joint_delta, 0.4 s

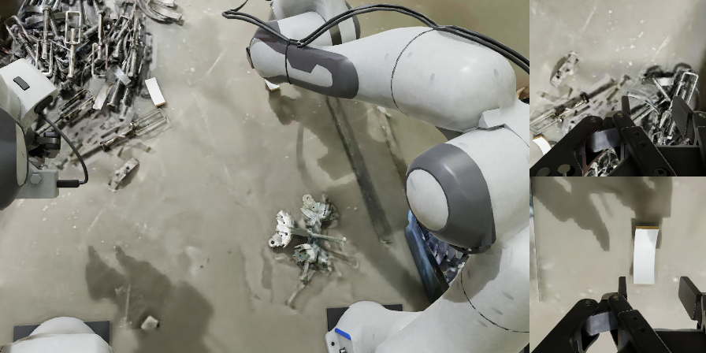R joints 13 30 5 -111 -3 142 -4, 590 -111 50, -1 2 -100, -38 93 2, 51. L joints 8 -34 -3 -162 -3 128 6, 335 337 202, 0 0 -100, 0 100 0, 44. Camera 111 122 1046, 21 -20 -96, -5 -98 20

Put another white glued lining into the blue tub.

R500496501498480497520501 L500500500500500500500499
